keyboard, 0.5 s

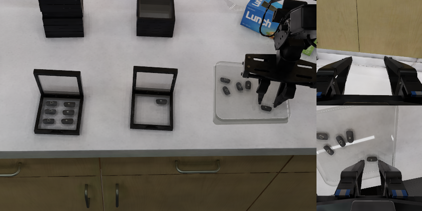R 299 672 476, 5 100 -1, 98 -6 -17, 28. L -367 214 219, -27 -10 96, 96 2 28, 65. Camera 701, 7 83 55, 100 -9 0

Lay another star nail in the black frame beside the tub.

R> f13 s1 x1
